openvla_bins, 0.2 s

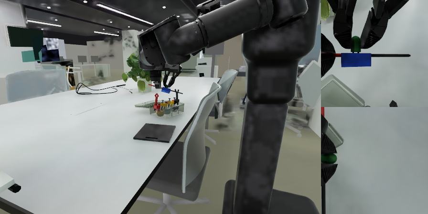R 39 -135 1084, -32 81 49, 94 22 24, 16. L -12 -123 1061, 10 48 87, -9 88 -47, 6. Camera 297, -1 -96 -28

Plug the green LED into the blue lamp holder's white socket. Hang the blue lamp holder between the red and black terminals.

128 130 127 128 128 128 1 128 128 128 128 128 128 0
